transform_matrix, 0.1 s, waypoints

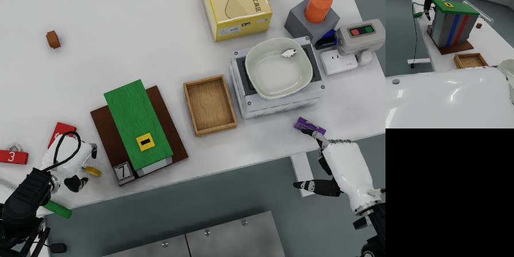R 318 -279 171, 45 78 -43, 89 -36 29, 94, tips -27 100 164, -21 208 169, -33 125 126, -53 131 115, -72 137 105. L 442 154 35, -16 -27 -95, 86 -51 0, 46, tips 29 110 194, 30 191 204, 39 130 153, 60 135 147, 81 139 140. Camera 155 -14 1118, 28 -7 -96, -25 -97 0
right matrix: -0.074 0.890 0.451 0.318 0.508 -0.356 0.785 -0.279 0.858 0.287 -0.426 0.171; gripper: 0.094; thumb: -0.027 0.100 0.164; index: -0.021 0.208 0.169; middle: -0.033 0.125 0.126; ring: -0.053 0.131 0.115; little: -0.072 0.137 0.105
left matrix: 0.485 0.859 -0.164 0.442 0.815 -0.512 -0.273 0.154 -0.319 -0.001 -0.948 0.035; gripper: 0.046; thumb: 0.029 0.110 0.194; index: 0.030 0.191 0.204; middle: 0.039 0.130 0.153; ring: 0.060 0.135 0.147; little: 0.081 0.139 0.140

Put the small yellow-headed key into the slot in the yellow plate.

left matrix: 0.494 0.853 -0.170 0.439 0.809 -0.522 -0.271 0.152 -0.320 -0.004 -0.947 0.025; gripper: 0.043
